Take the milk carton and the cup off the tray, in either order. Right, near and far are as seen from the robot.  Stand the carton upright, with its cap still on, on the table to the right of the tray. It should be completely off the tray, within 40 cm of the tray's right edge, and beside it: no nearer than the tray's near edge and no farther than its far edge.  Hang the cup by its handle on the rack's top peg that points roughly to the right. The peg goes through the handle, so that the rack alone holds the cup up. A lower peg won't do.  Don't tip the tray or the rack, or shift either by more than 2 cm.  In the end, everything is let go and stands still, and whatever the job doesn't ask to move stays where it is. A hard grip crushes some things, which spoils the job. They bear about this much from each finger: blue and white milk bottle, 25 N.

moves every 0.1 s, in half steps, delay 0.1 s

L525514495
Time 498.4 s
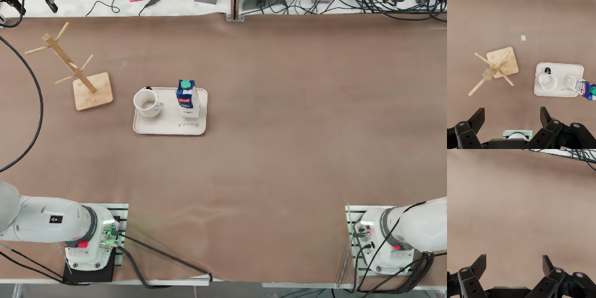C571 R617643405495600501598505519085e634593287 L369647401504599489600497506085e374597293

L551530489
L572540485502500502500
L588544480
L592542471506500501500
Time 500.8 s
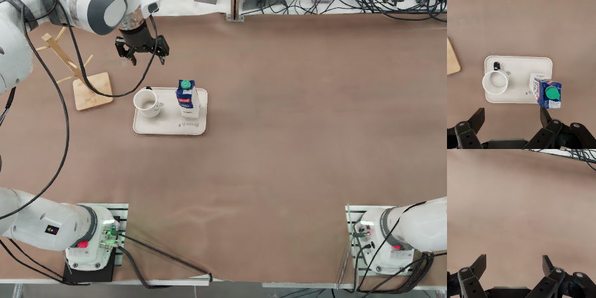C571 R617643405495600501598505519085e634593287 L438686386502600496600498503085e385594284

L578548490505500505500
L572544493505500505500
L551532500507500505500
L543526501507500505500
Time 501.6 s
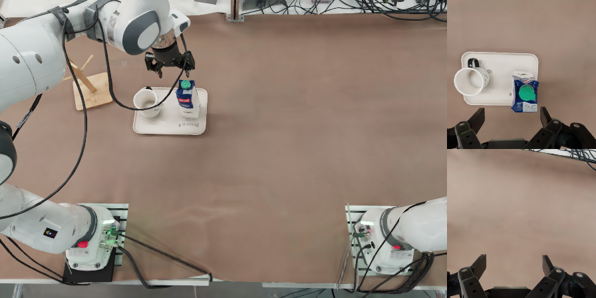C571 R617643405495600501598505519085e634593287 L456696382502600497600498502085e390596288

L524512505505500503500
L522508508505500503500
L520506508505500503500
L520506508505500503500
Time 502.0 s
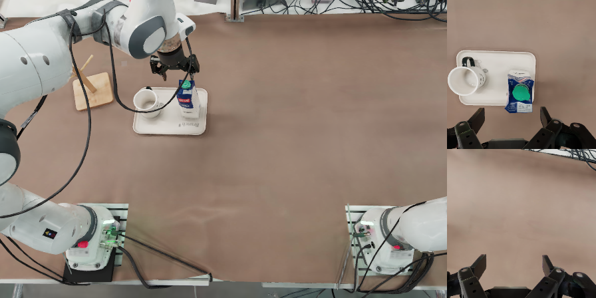C571 R617643405495600501598505519085e634593287 L459699381502600497600498502085e391597289

L520506510507500505500
L517504511507498505500
L513500512505498503500
L509498512
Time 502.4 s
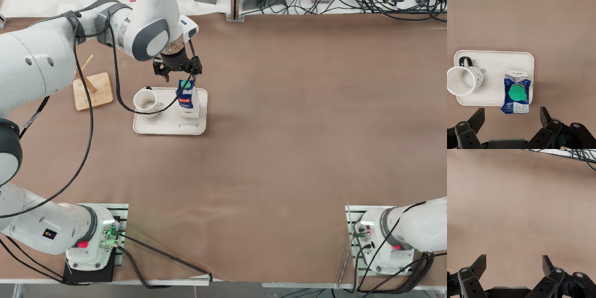C571 R617643405495600501598505519085e634593287 L461700381501600498600499502085e391597289

L507496513
L507496513
L507496513
L506498511
L506498509
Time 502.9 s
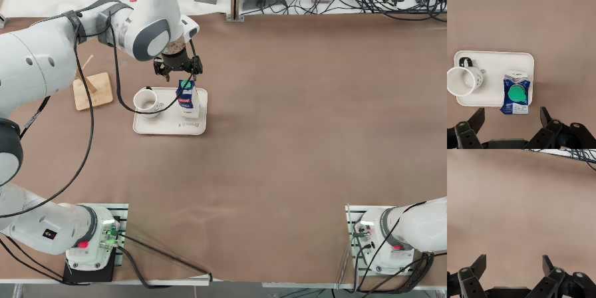C571 R617643405495600501598505519085e634593287 L461700381501600498600499503085e391597290

L505500505
hold
hold
hold
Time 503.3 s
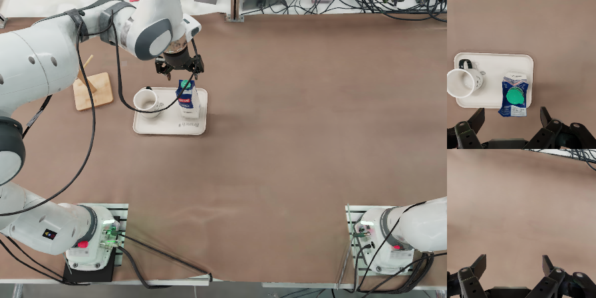C571 R617643405495600501598505519085e634593287 L462700382500600499600500503085e392598291

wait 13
L498526498500510502500
L496554501500520502500
L498576500500520500500
L502586500500516498500
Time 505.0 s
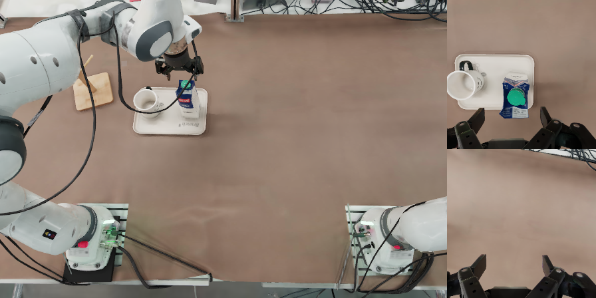C571 R617643405495600501598505519085e634593287 L461702383499600500600501499085e392598291

L502580500500512498500
L500556500500510498500
L500542500502508500500
L500534502502506500500
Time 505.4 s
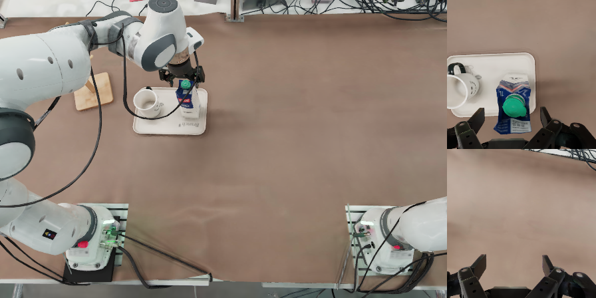C571 R617643405495600501598505519085e634593287 L461712382499600499600501495085e394600295

L500532500
L502532500
L502534500
L502532500
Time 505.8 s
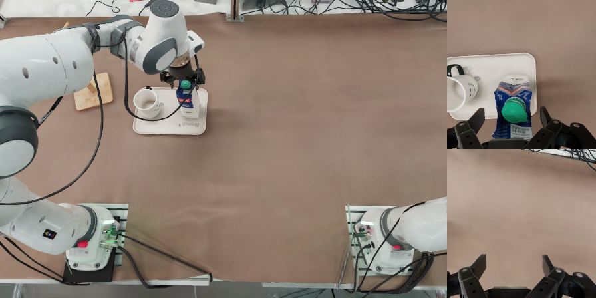C571 R617643405495600501598505519085e634593287 L461715383499600499600501494085e394600296

L502532498
L502530498
L502524498
L502518500
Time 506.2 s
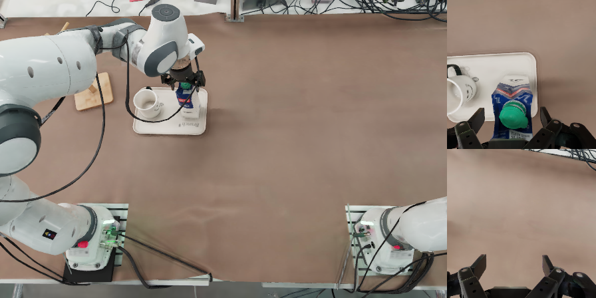C571 R617643405495600501598505519085e634593287 L461718383499600499600501494085e395601297

L500514500
L500512500
L500512500
L500512500
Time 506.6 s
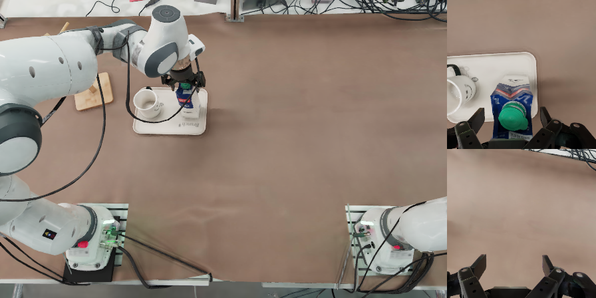C571 R617643405495600501598505519085e634593287 L461719383499600499600501494085e395601297

L500510498
L500508498
L500504500
hold
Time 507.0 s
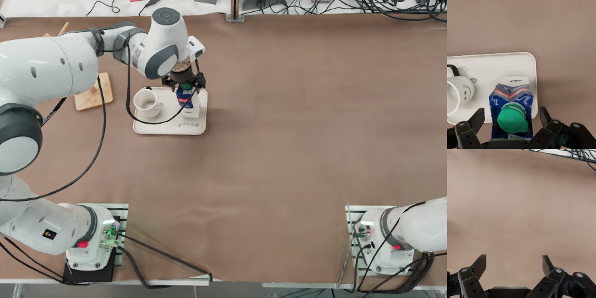C571 R617643405495600501598505519085e634593287 L461720382499600500600501493085e395601297

hold
hold
L500498500500500500470
L500498500500500500470
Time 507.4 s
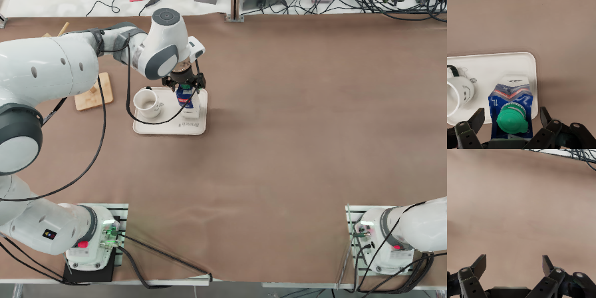C571 R617643405495600501598505519085e634593287 L461721382499600500600501492084e395601297

L500498500500500500471
L500498500500500500487
hold
hold
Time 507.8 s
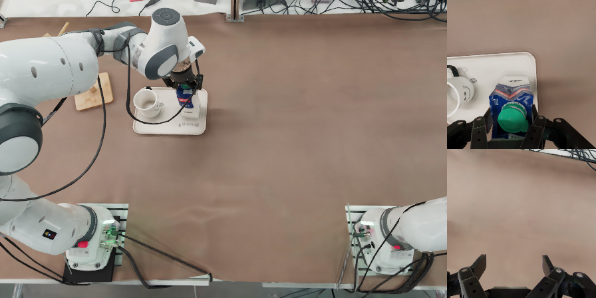C571 R617643405495600501598505519085e634593287 L461720383499600500600501492056e395601297

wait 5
L500480500
L500462500
L500444500
L497428496
L495438495
L494454491
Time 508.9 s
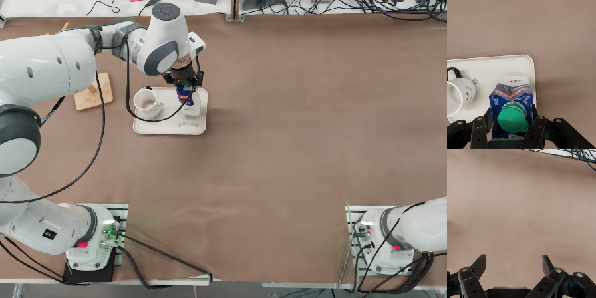C571 R617643405495600501598505519085e634593287 L462716384499600501600501492056e395601296

L494472489
L496484489
L496488489
L496488491
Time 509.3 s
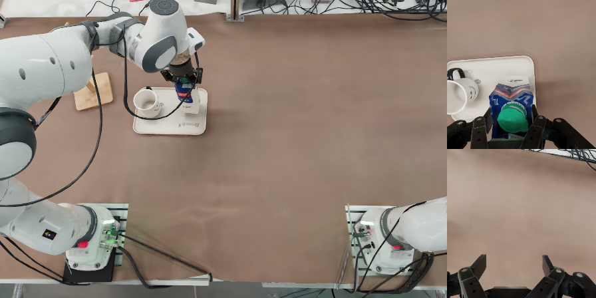C571 R617643405495600501598505519085e634593287 L462712384499600501600501492056e394600295

L498488492
L499488494
L501490496
L504494497
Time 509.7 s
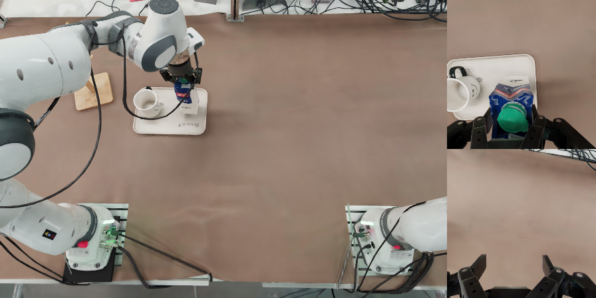C571 R617643405495600501598505519085e634593287 L461711383498600501600502492056e394600294

L502500498
L502502500
hold
hold
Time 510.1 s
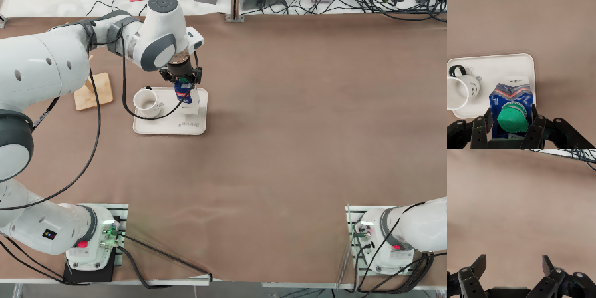C571 R617643405495600501598505519085e634593287 L461711382499600500600501492055e394599294

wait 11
L528504498
L557504498
L581502498
L600502500
L607502502
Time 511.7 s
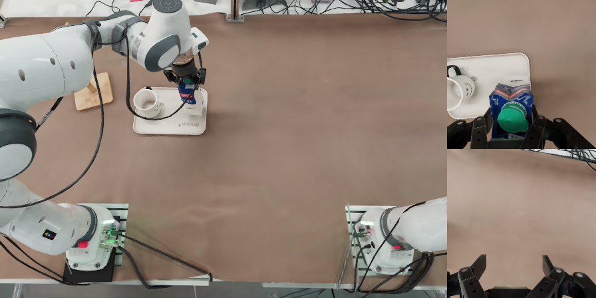C571 R617643405495600501598505519085e634593287 L467711381500600500600500491055e395600295

L606504507
L602504512
L599504514503496504500
L597506517503496505500
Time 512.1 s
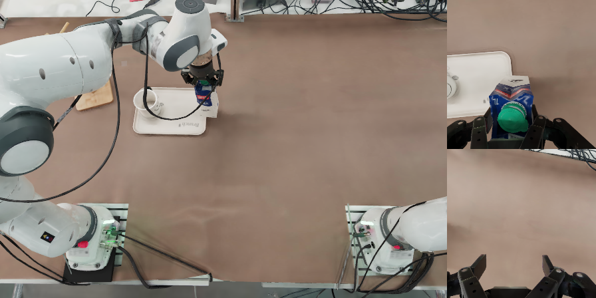C571 R617643405495600501598505519085e634593287 L482711380502600498600498491055e401604299

L590508518505496505500
L567508519506498507500
L549520520507498507500
L533528520508498509500
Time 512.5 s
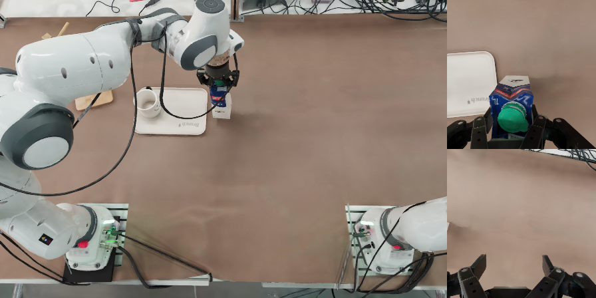C571 R617643405495600501598505519085e634593287 L493711379503600496600497492055e406609303

L522532518508496509500
L520532518507496507500
L518522517509496506500
L514518520509498506500
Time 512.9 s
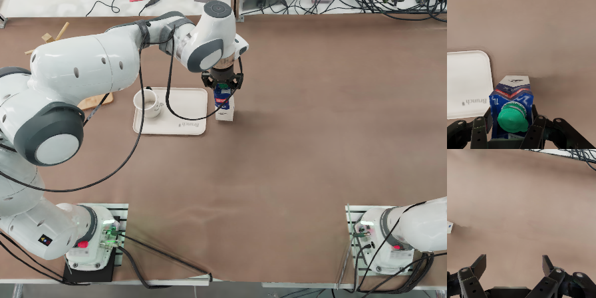C571 R617643405495600501598505519085e634593287 L496716379502600495600498492055e409612306

L512516520511498504500
L512518520511498504500
L510520520511498504500
L510524518511498504500
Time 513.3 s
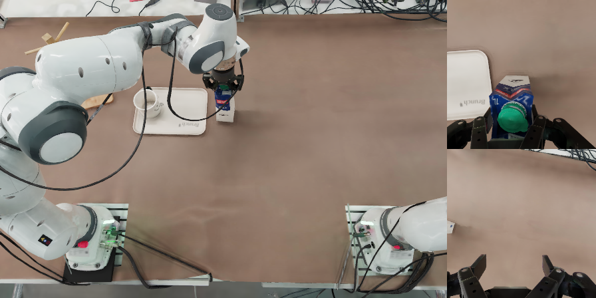C571 R617643405495600501598505519085e634593287 L497718379502600495600498492055e410613307

L508520519511498504500
L508514519511498506500
L506508517511498506500
L508504517511498506500
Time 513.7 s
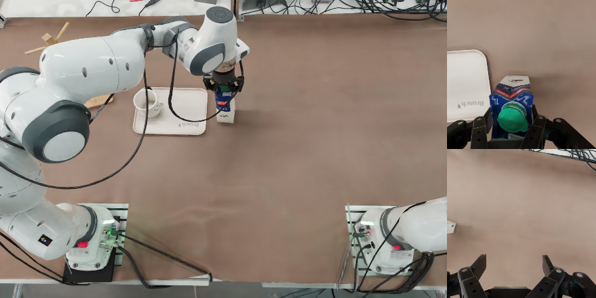C571 R617643405495600501598505519085e634593287 L497721379502600495600498492055e410614308

L508504517511498504500
L508504517511498504500
L507504515509498504500
L506502511507500503500
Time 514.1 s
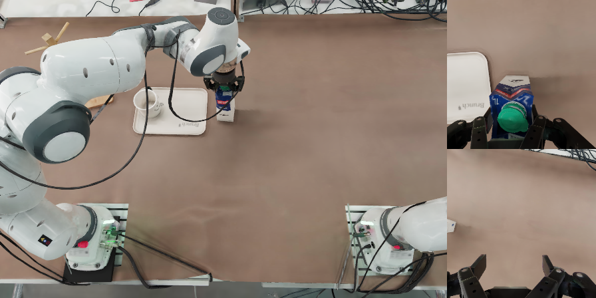C571 R617643405495600501598505519085e634593287 L497721380501600497600499492055e411614308

L504500507
L501500506
L497500505
L497500505
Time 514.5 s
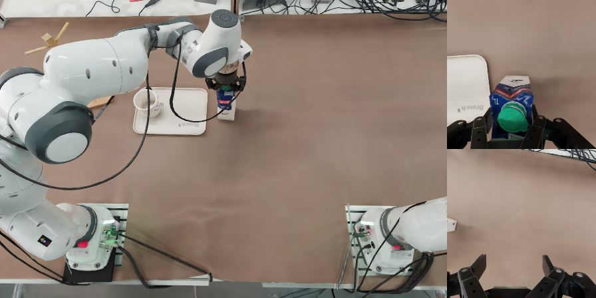C571 R617643405495600501598505519085e634593287 L498721381500600500600500492055e411615308

hold
hold
hold
hold
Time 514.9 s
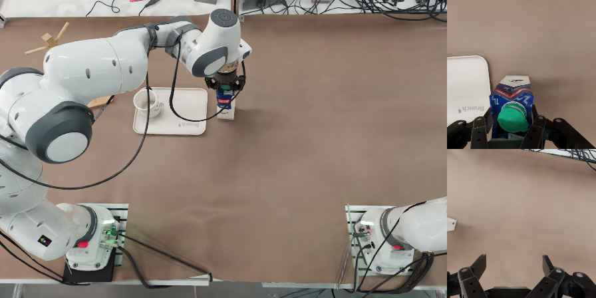C571 R617643405495600501598505519085e634593287 L498721382500600500600500493055e411615308

L500500498500500500530
L500500498500500500529
L498500500500500500529
L498500500500500500516
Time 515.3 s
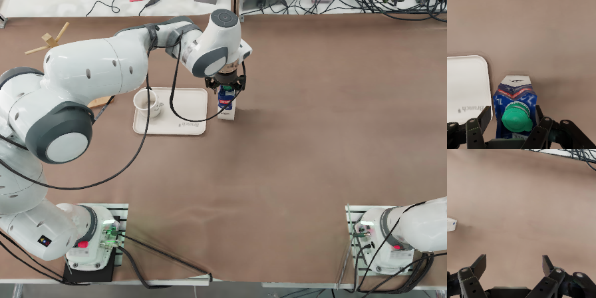C571 R617643405495600501598505519085e634593287 L498721381500600500600500493074e411615308

hold
hold
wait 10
L500458498
L500416498
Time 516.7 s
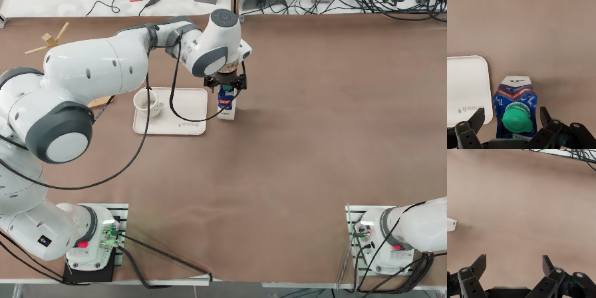C571 R617643405495600501598505519085e634593287 L498721382500600500600500493085e411615308

L479386496496500501500
L455370491493500504500
L426400487486498503500
L405438487482498502500
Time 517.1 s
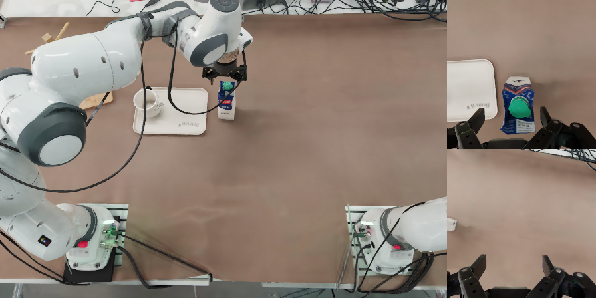C571 R617643405495600501598505519085e634593287 L496708384498600501600502493085e409612306

L401472484480498500500
L396500481478498501500
L396512472478498501500
L403514467477498499500
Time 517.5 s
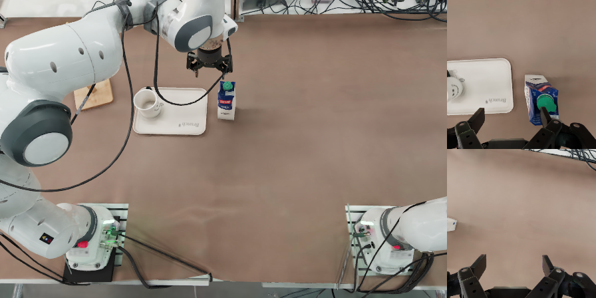C571 R617643405495600501598505519085e634593287 L483703386496600496600504494085e404609304

L405516465479498498460
L403518465479496498460
L409518466479496498460
L409522466479496498471
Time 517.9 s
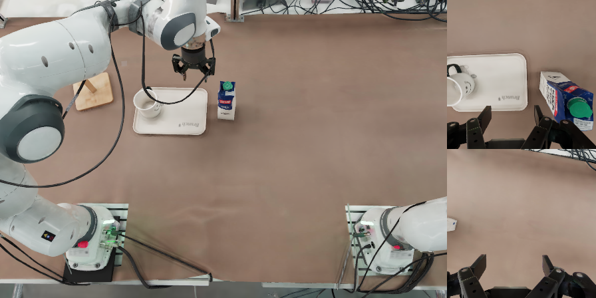C571 R617643405495600501598505519085e634593287 L469708387494599489600506495060e401607305

L411526465481498498486
L417526466481498496500
L417530464481498496500
L417532466481496496500
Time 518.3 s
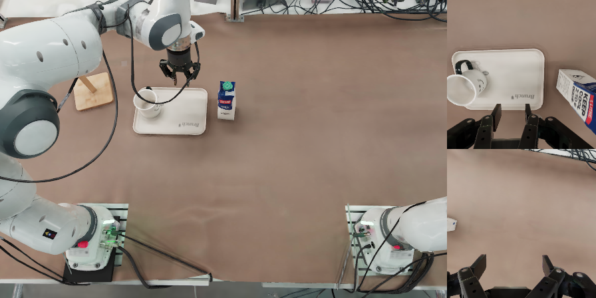C571 R617643405495600501598505519085e634593287 L456714387492598482600508496039e397607306

L422530467483496495500
L422532469483496495500
L426534470483496495500
L433534473483496495500
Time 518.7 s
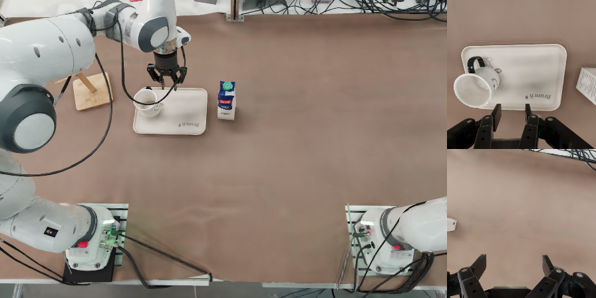C571 R617643405495600501598505519085e634593287 L443721386490597476599510496039e395607307

L456524474486496493500
L467522476486496493500
L475520479488498492500
L478522480488498492500
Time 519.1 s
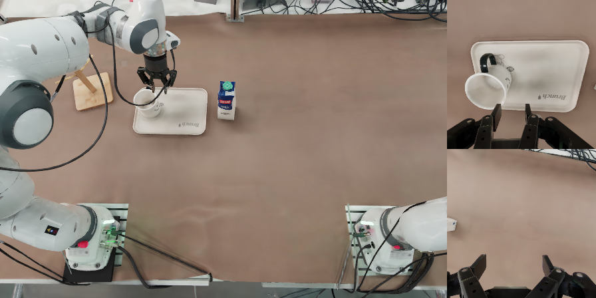C571 R617643405495600501598505519085e634593287 L435724386489595472599511497039e393607308

L480520482488498492500
L482518483490496492500
L486516482490496492500
L488514482490496492500
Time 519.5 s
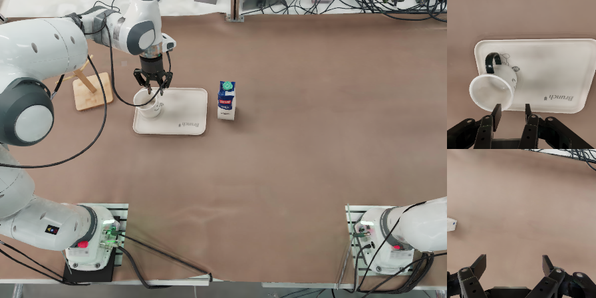C571 R617643405495600501598505519085e634593287 L430727385488595470599511497039e392607309

L490512484490498492500
L492512483490498492500
L494512483492498491500
L498508482492498491500
